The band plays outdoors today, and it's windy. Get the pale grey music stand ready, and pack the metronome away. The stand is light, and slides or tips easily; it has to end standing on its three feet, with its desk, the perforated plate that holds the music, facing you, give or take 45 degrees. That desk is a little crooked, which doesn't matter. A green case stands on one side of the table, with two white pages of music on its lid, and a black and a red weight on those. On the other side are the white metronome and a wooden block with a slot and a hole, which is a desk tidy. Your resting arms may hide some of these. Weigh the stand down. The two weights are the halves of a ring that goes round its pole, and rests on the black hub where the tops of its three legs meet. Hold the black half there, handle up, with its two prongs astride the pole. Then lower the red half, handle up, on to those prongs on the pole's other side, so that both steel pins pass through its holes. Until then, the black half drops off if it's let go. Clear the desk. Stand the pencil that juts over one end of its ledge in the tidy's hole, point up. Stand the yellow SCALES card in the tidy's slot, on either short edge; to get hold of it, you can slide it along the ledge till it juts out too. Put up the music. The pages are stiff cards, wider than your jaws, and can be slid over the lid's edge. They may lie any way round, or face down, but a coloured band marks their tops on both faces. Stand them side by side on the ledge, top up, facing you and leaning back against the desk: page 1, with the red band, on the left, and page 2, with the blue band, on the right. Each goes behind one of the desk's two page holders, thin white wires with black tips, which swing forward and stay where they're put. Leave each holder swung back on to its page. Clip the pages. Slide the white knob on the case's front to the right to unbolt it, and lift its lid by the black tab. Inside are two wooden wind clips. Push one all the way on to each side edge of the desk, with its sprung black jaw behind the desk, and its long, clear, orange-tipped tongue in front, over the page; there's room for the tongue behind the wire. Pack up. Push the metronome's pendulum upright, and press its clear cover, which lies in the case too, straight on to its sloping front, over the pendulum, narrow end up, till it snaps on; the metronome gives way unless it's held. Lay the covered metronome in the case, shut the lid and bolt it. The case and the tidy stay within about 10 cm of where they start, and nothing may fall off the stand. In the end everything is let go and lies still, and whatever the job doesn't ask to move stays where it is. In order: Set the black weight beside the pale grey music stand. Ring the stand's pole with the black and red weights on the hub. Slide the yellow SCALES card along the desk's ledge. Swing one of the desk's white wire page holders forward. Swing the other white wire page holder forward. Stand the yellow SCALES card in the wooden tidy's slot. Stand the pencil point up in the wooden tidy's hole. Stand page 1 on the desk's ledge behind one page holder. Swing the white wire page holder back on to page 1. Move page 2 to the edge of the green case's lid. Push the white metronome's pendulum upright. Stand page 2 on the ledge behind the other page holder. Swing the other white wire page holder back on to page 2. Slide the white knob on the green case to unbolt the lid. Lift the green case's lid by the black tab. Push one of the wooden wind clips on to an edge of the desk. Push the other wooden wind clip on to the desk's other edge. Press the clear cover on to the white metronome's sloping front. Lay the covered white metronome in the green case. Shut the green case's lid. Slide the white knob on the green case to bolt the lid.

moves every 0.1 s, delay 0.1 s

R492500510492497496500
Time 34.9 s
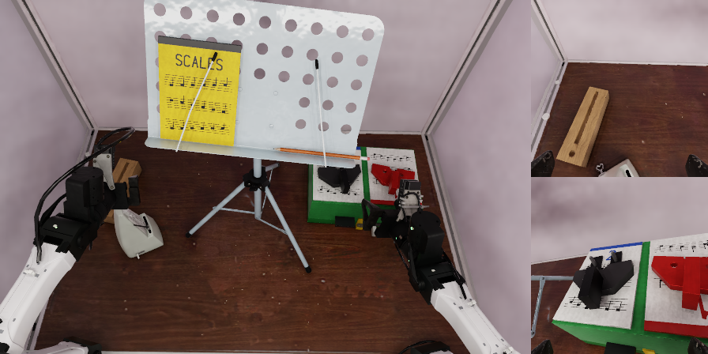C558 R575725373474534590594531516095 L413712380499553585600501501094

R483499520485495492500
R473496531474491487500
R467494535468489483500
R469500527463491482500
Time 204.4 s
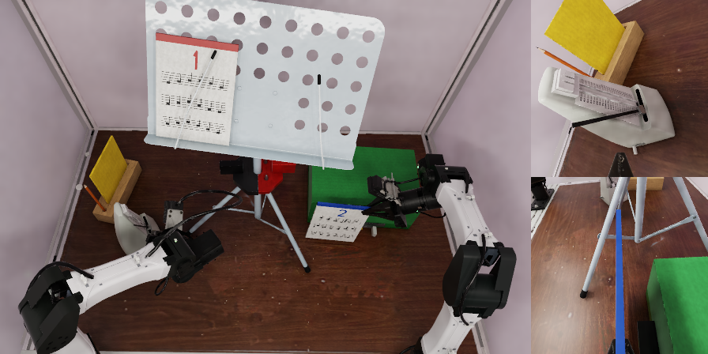C558 R565731367414551502506506600005 L431739356445549567578560520000

L494500498498500505500
L495500498498500505500
L495501498498500505500
L495501498498500505500
L495500498498500505500
L495501498498500505500
L495501498498500505500
L495500498498500505500
L495501498498500505500
L495501498498500505500
L495501498498500505500
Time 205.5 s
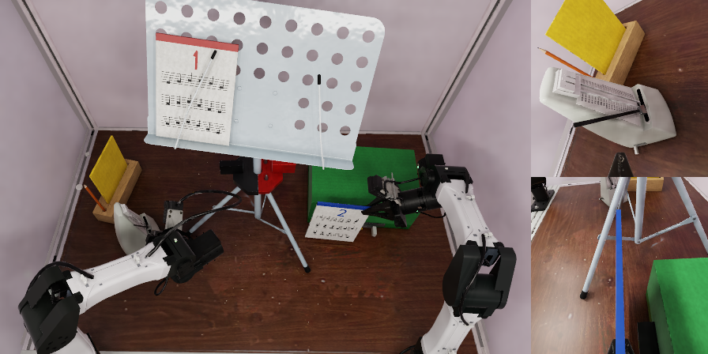C558 R565731367413550502506506600005 L431739356445549567577560520000

L495501498498500505500
L495501498498500505500
L496501498499500504500
L497500499499500503500
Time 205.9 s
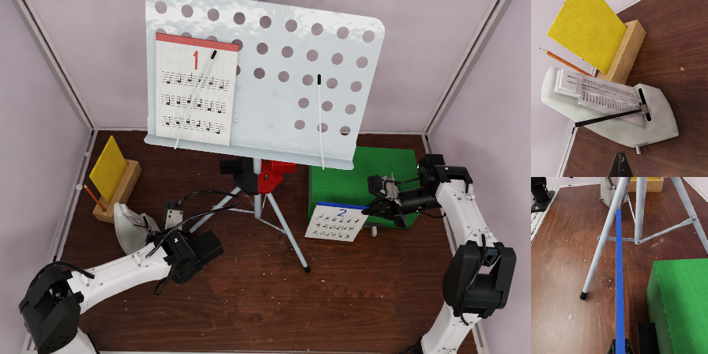C558 R565731367413550502506506600005 L430739355443548567576562519000

L498500500
hold
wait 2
R499496506496505504497 L495504502499498500500
R497491511492511507497 L491508503499496500500
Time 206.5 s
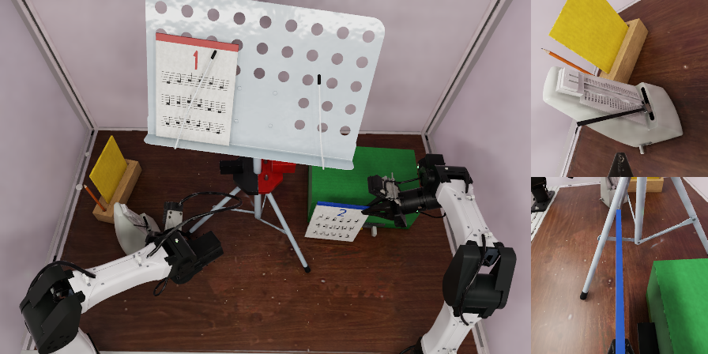C558 R565731368413550502506507600005 L430739355443548567575563519000

R495484518484518513497 L486514505498494500500
R494480522478523517497 L484517507498494499500
R495478524474524521497 L486515510499495498500
R497480524471524522497 L489511512500497497500
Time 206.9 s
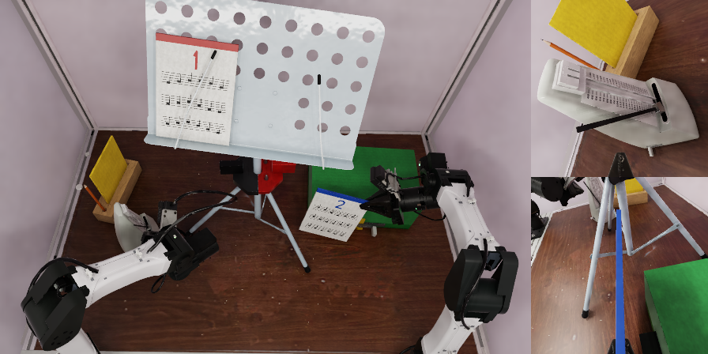C558 R563727371409541509519521596005 L424742356437547562572566522000

R500483523470522522497 L493507515501499496500
R504487522470521521497 L496504516501501496500
R508491520470521520497 L498501517501502496500
R511495518471521518497 L499499518501502496500
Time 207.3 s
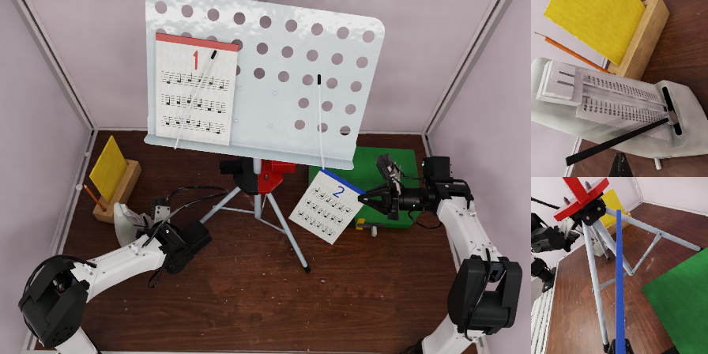C558 R562724374406527519531551580005 L420745360435548559571567524000

R515498516472522518497 L500497518502502496500
R518499515474523518497 L500497518502502496500
R524498511476526519497 L501497517502502496500
R529495508479529520497 L500497517502502496500
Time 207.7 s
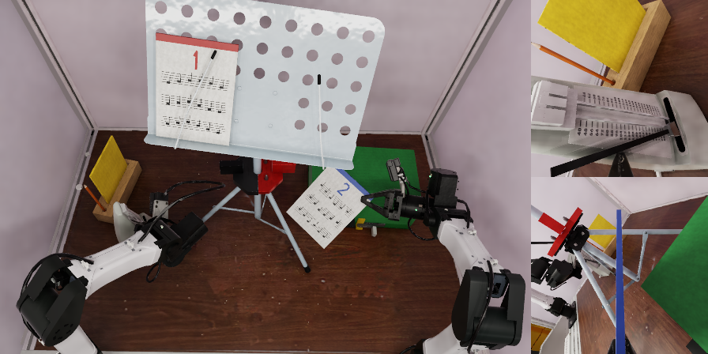C558 R565726374407519531533578553005 L418745364435548559571567523000

R540491506482535522497 L499497517502501496500
R549488507484541523497 L499497517502501496500
R560496512484547525497 L499497515502501496500
R566504516483550527497 L500497514501502496500
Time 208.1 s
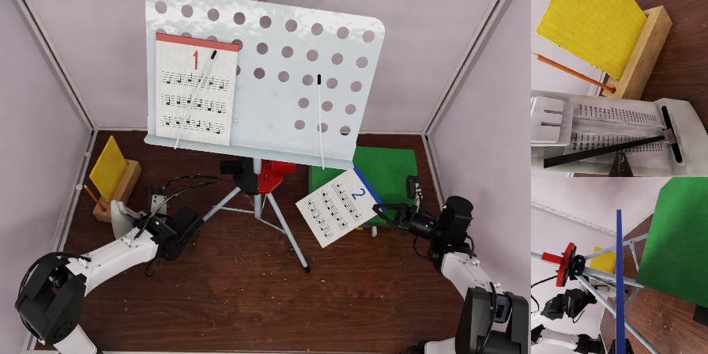C558 R576729370418511556525595519005 L416745368435547560571567524000

R561516520485546525497 L502498510501502496500
R554524521486541523497 L504498507501502496500
R539519519494530515497 L505499505501501495500
R530516517498522509497 L505499504501501495500
